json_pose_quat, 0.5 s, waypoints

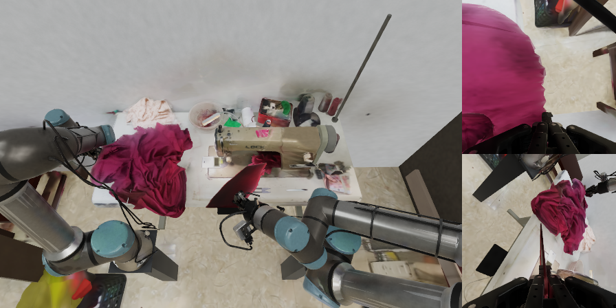R 119 -31 220, 55 43 -71, 56 44 70, 3. L 424 632 18, 3 -1 -100, 13 99 -1, 0. Camera -200 -9 1072, 52 0 -86, -1 -100 0
{"right": {"position": [0.119, -0.031, 0.220], "rotation": [0.166, 0.407, 0.831, 0.340], "gripper": 0.003}, "left": {"position": [0.424, 0.632, 0.018], "rotation": [0.016, 0.063, 0.998, -0.004], "gripper": 0.000}}

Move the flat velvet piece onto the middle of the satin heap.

{"right": {"gripper": 0.000}, "left": {"position": [0.361, 0.662, 0.020], "rotation": [0.015, -0.022, 1.000, 0.001]}}
